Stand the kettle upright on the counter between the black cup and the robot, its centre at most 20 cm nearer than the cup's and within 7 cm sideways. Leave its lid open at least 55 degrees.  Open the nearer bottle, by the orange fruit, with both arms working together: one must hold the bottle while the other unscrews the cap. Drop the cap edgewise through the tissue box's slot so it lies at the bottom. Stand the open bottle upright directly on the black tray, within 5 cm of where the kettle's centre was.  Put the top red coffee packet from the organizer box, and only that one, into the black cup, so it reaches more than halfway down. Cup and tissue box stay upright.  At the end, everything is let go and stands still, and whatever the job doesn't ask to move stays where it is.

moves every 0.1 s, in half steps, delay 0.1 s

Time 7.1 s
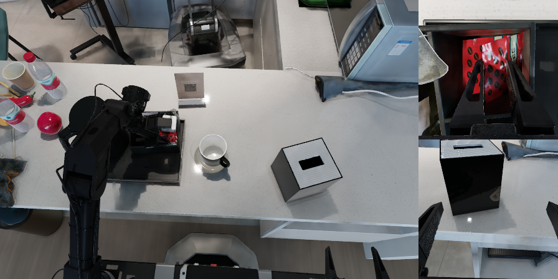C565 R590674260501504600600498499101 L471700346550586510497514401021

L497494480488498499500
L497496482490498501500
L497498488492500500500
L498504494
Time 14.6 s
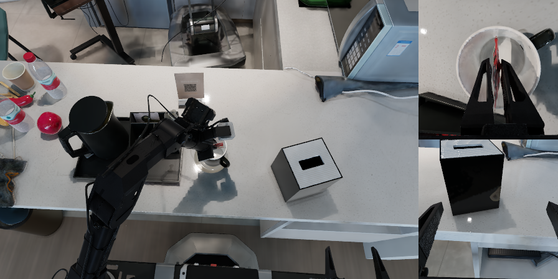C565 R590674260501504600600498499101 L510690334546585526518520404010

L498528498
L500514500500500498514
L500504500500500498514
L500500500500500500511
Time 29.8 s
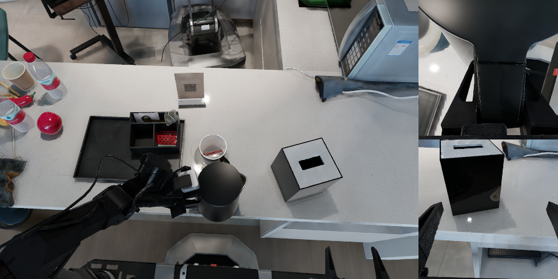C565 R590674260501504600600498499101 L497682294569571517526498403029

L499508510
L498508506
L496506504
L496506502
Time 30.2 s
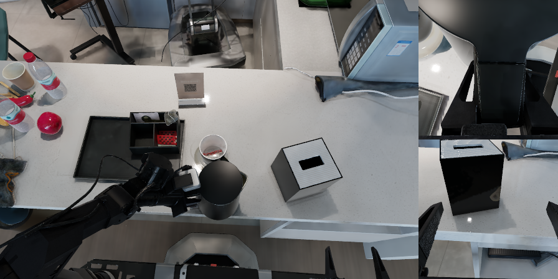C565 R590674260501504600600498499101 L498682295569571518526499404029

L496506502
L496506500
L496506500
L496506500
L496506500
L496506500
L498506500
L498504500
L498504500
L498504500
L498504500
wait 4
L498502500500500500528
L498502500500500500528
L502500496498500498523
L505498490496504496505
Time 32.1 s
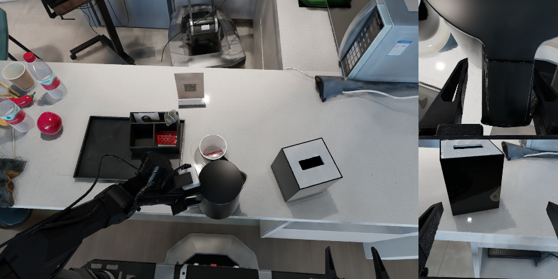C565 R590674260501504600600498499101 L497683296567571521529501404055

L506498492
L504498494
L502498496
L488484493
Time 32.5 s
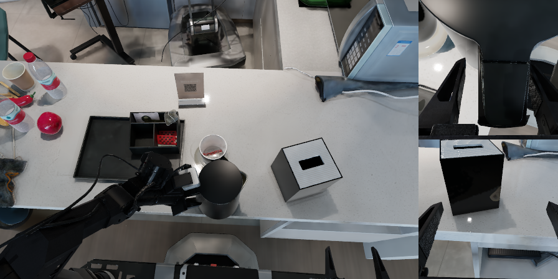C565 R590674260501504600600498499101 L497682296568571519527500404056

L473470491
L457454490
L449442491504498498500
L440448495506492498500
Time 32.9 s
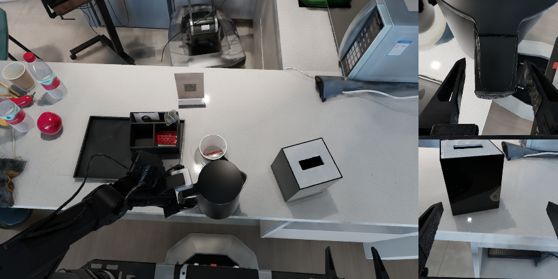C565 R590674260501504600600498499101 L490677293567572517526498404056

L436456500508486498500
L430470504508480496500
L424480506508478496500
L420488507510476495500
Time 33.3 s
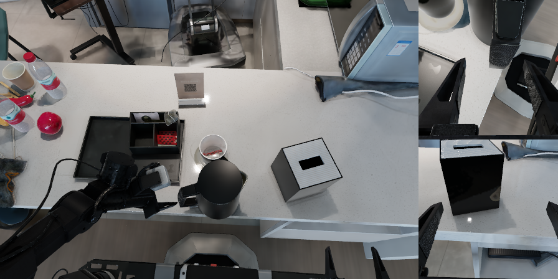C565 R590674260501504600600498499101 L478671294566569528537502407056

L420488507510476495500
L420488507510476497500
L420486509510474497500
L420488507508474496500
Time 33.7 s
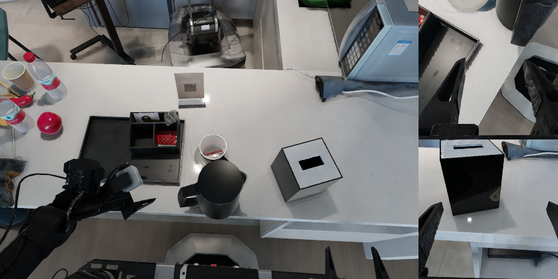C565 R590674260501504600600498499101 L463669295562566542551507414056

L420490507508474496500
L420492509508472498500
L420492509508474498500
L420492509510474497500
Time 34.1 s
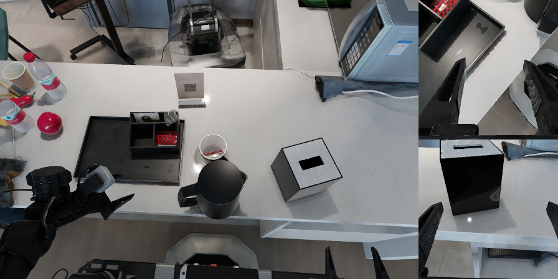C565 R590674260501504600600498499101 L448667297556561555564510424056

L418492509508472498500
L418492507508472498500
L418492509508472496500
L418492509506472496500
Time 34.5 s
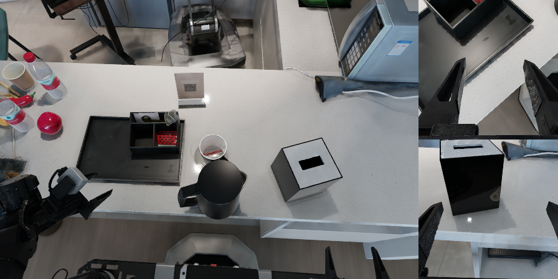C565 R590674260501504600600498499101 L433666298547556568576513436056

L418494509506474496500
L418494511506474498500
L418496509506474496500
L420494509508474496500
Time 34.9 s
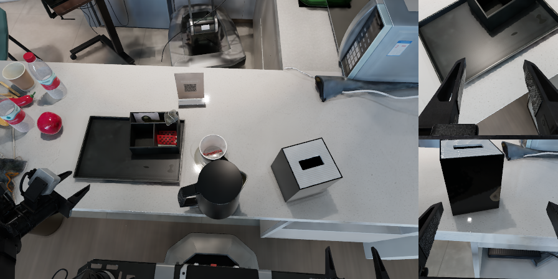C565 R590674260501504600600498499101 L419664300537552577585514450056

L418494509506474496500
L418492509508474498500
L418492509508474498500
L420496511508476498500
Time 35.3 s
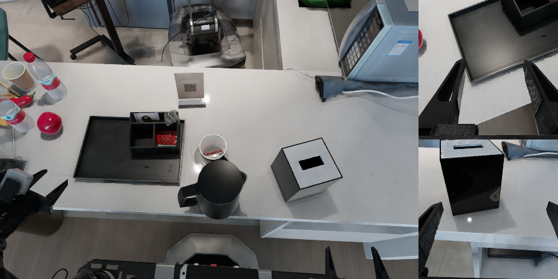C565 R590674260501504600600498499101 L404663302524547585593514466056

L423498512508476496500
L425502518508476496500
L429506524508476498500
L438514530506476498540
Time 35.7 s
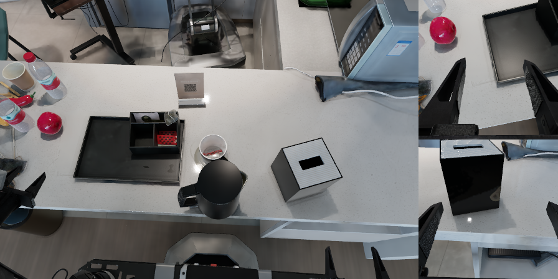C565 R590674260501504600600498499101 L389661305510541591597514483056

L440520535506478496540
L446524543506480496532
L449530549506478496513
L455532553506478498500
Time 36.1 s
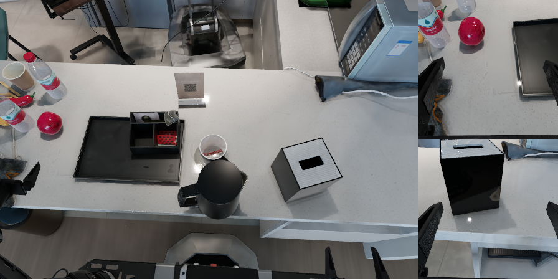C565 R590674260501504600600498499101 L377664313495536593599512500100

L457536555506480498500
L457536555506480496500
L455538555506480494500
L455538555506480496500
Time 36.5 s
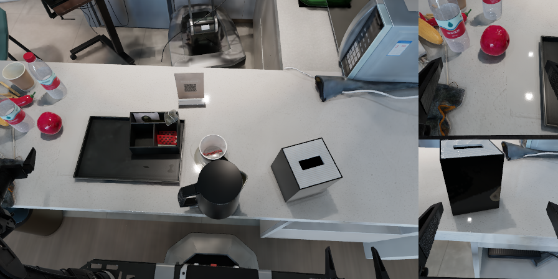C565 R590674260501504600600498499101 L368669323481530593598510517101

L453538557506478496500
L453536557506480496500
L455534559506480496500
L453536557506478496500
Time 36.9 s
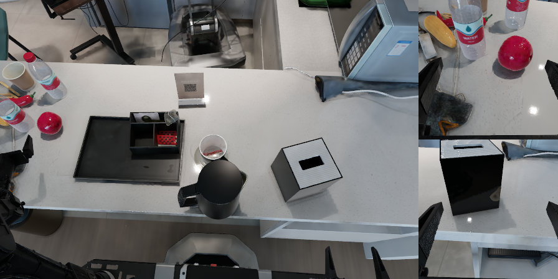C565 R590674260501504600600498499101 L358674333466527590594506533101

L459536556506480496500
L474528538504488498500
L482524533504492498500
L478520531504488498500
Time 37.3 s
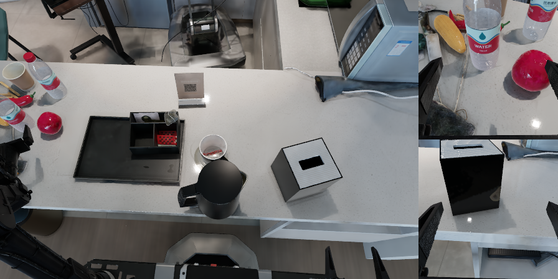C565 R590674260501504600600498499101 L352679341457524587590503543101

L480518533504488500500
L485520527502492498500
L487516521502494498500
L489512517502494500500
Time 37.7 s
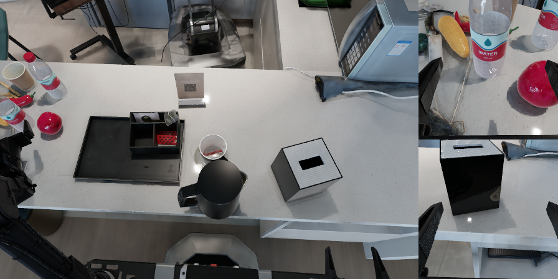C565 R590674260501504600600498499101 L349682346452523585587501549101

L491510517502494500500
L493508514
L493508514502496498500
L491508513502494498500
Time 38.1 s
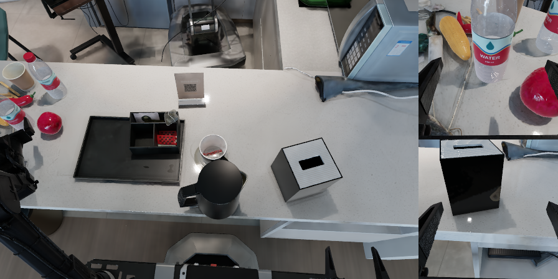C565 R590674260501504600600498499101 L347683349449522583585500552101

L495508510
L498504506
hold
hold
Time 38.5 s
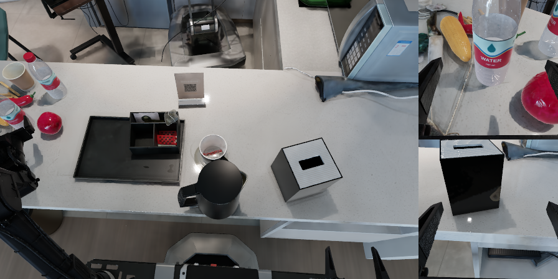C565 R590674260501504600600498499101 L346684350448521583585500553101

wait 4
L491504513
L485506525
L476510541
L473512550
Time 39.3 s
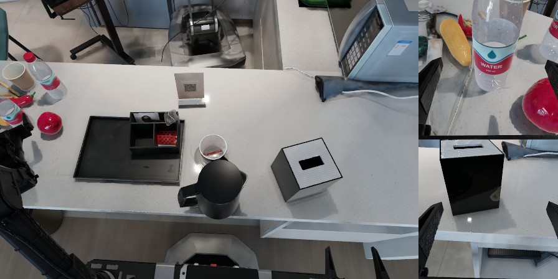C565 R590674260501504600600498499101 L344684354448521583585500553101

L469512554500498500488
L469512552500498500488
L473510548500500500480
L474508542500500500486
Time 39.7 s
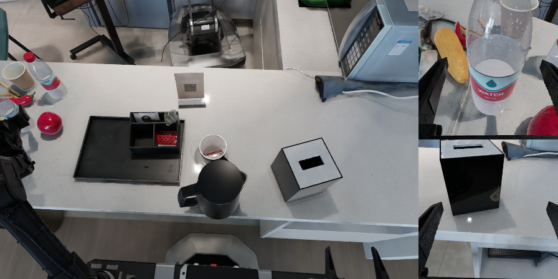C565 R590674260501504600600498499101 L338685364447521582584500554084

L480506531500500500493
L485504523
L493502510500500500460
L498502504500500500460
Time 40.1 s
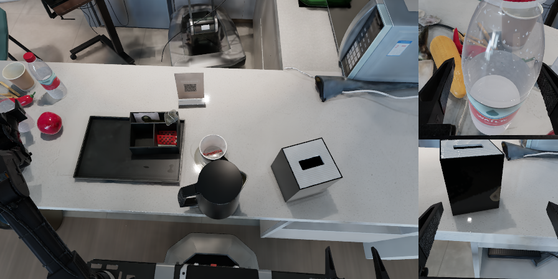C565 R590674260501504600600498499101 L335686368447521582584500554063

L500502500500500500460
L500502500500500500460
L498502500500500500460
L500502500500500500460
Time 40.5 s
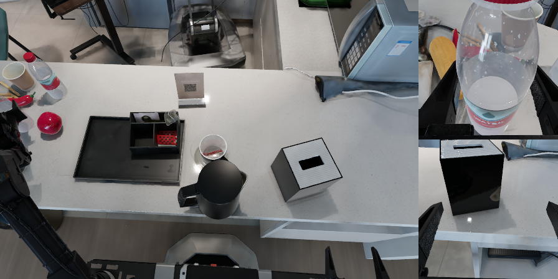C565 R590674260501504600600498499101 L335686369447521582584500554060

L500486500
L500470500
L500438498
L500404498
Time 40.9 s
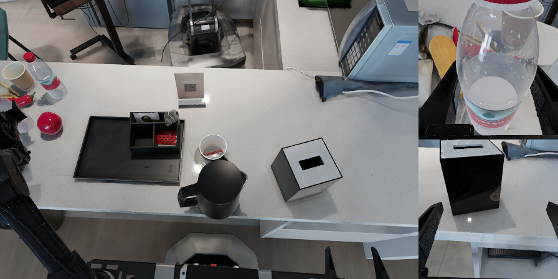C565 R590674260501504600600498499101 L335686368448526581584500554060

L502372496506502506490
L506354494510502507490
L505366488510500507490
L505386486508500508490
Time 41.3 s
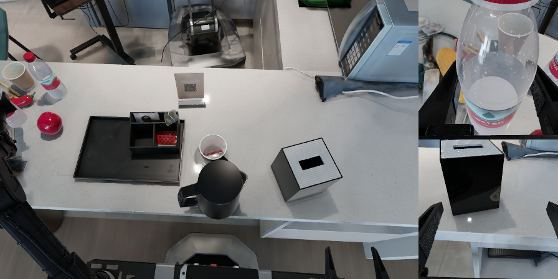C565 R590674260501504600600498499101 L336668367448526581584499554060

L503424490506500506490
L500452494506500506490
L500470498506500504490
L498476498504500504490
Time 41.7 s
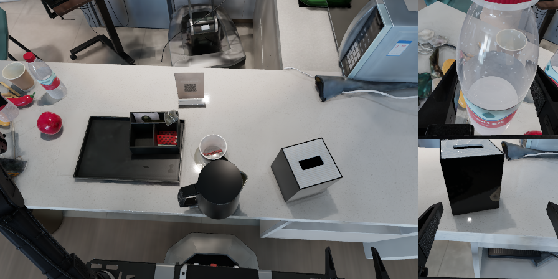C565 R590674260501504600600498499101 L337662366448525582584500554060

L498476498504500504490
L498474498506500504490
L498478498506500504490
L500484498
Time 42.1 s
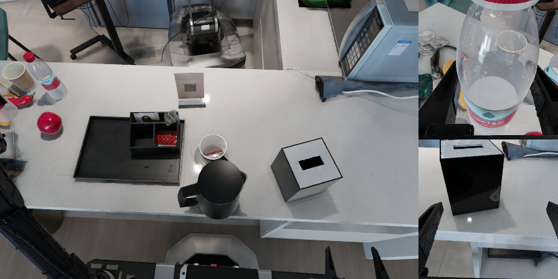C565 R590674260501504600600498499101 L337660366447523582584500554060

L502494500
hold
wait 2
L514498499500504502490
L530494496500506504490
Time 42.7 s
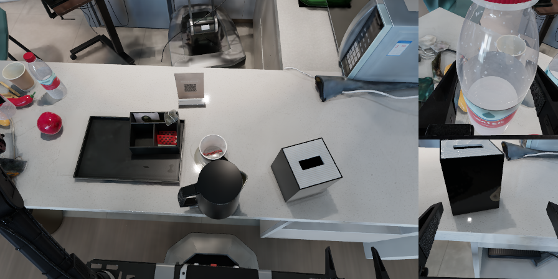C565 R590674260501504600600498499101 L337659366448522582584500554060

L552486493500508506490
L572480494500512508490
L580476493502514508490
L580476491502514508490
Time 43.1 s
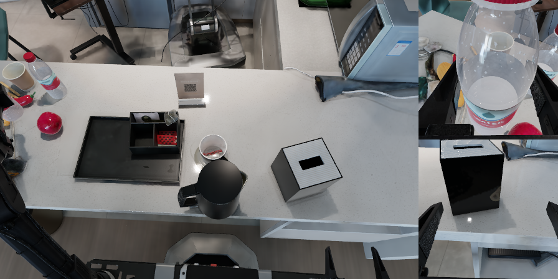C565 R590674260501504600600498499101 L348657365453520586588503548060

L580478489500514508490
L580478489500514508490
L580476491502514508490
L580476491502514508490
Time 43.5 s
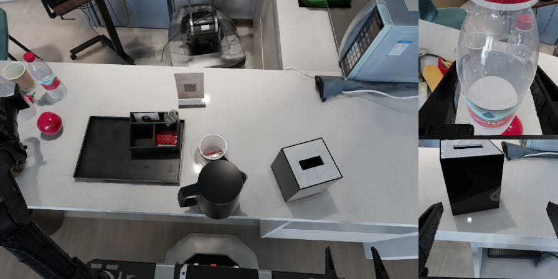C565 R590674260501504600600498499101 L363654363460517590591508540060

L580478491502514508490
L578480490502514508490
L578480490502514508490
L578480490500512508490
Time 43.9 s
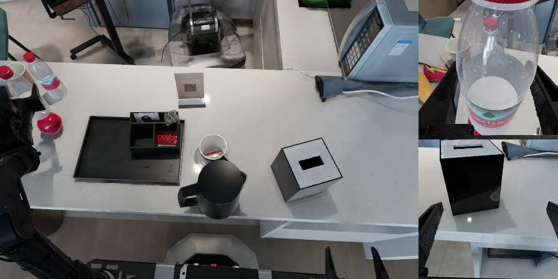C565 R590674260501504600600498499101 L377651361468514594594512530060

L578480490500512508490
L580478489502514506490
L578480490502514506490
L578480490502512508490
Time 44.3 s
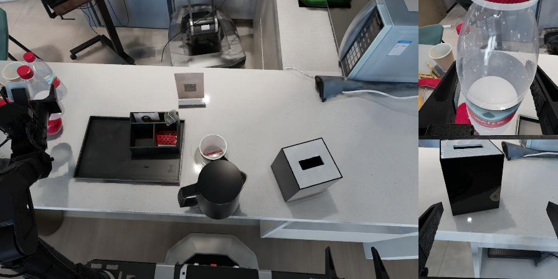C565 R590674260501504600600498499101 L392648360476513596596517522060

L576480490502512508490
L578480490502514508490
L578480490502514508490
L578482490502514508490
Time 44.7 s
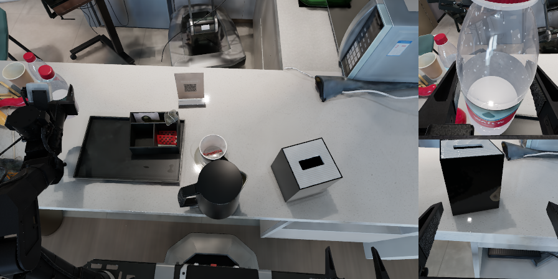C565 R590674260501504600600498499101 L407644358484511598597522513060

R500492500498500508460 L578482490500512508490
R500484500495500514460 L576482490500512508490
R500470500491502525469 L578482490500514508490
R500460500490504533488 L578484490502514506490
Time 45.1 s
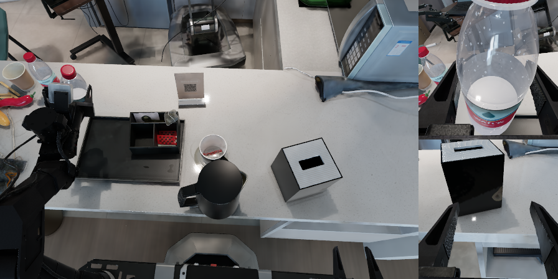C565 R590671260501508600600508499061 L421641356492509599596527505060

R500454502488504535500 L580488489500514506490
R500454502488504537500 L580490491500514508490
R500456504488504537500 L580490491500514508490
R500456506488506535500 L578488492500512508490
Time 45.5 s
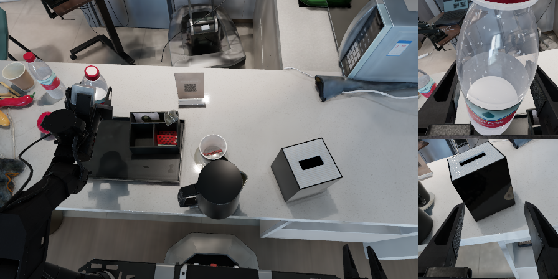C565 R590663260501516599594534494058 L436639354501509600595532496060

R500456508488506535500 L578490492500512508490
R501456510488508535500 L580490491502514506490
R501458512488508535500 L580492491500514506490
R501460514488510535500 L580494491500514508490
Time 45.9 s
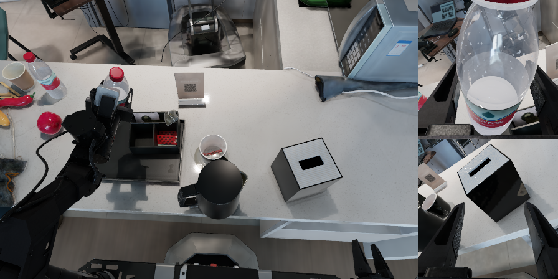C565 R590655261501524597581557485058 L450637352509508599592536489060

R501460514488510533500 L580496493500514508490
R501460516488512533500 L580498493500514508490
R499462518490510535500 L580498493498514508490
R503464520488514535500 L582498493498514508490
